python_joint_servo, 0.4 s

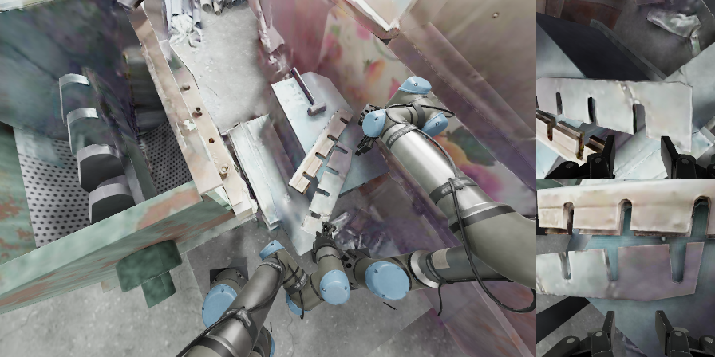R joints -88 -106 -97 -82 99 -53, 510 -353 152, -23 16 -96, 77 -57 -28, 45. L joints -146 -92 -145 -2 105 70, 192 -129 102, 47 -28 -84, -70 46 -54, 49. Camera 219 144 895, 26 -9 -96, -12 -99 6
right.servo_j([-1.533, -1.848, -1.692, -1.432, 1.725, -0.922])
right.gripper.move(0.045)
left.servo_j([-2.551, -1.610, -2.529, -0.040, 1.836, 1.224])
left.gripper.move(0.049)

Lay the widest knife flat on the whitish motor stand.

right.servo_j([-1.614, -2.124, -1.384, -1.692, 1.898, -0.985])
right.gripper.move(0.044)
left.servo_j([-2.613, -1.906, -2.691, 0.660, 1.916, 1.224])
